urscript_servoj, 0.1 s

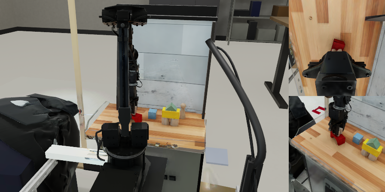R joints 12 17 25 3 49 -79, 306 53 51, 1 0 -100, 100 -3 1, 24. Camera -488 -131 451, 90 16 -39, 18 -98 1
servoj([0.2125, 0.2962, 0.4314, 0.0439, 0.8472, -1.3799])
rq_move(145)

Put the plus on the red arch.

servoj([0.2128, 0.3080, 0.4258, 0.0433, 0.8559, -1.3782])
rq_move(255)
